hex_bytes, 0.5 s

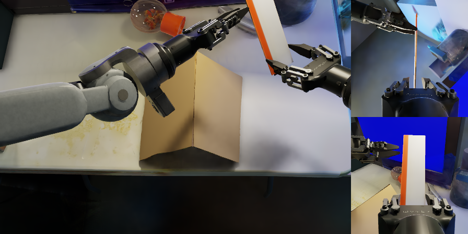R 131 631 371, -57 45 69, 80 11 59, 58. L 49 551 421, 81 11 58, -47 71 53, 30. Camera 864, -13 93 36, 99 14 0

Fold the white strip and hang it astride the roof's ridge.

7F08018077FF7F48039AB7FB808A557F27FE7FAB48
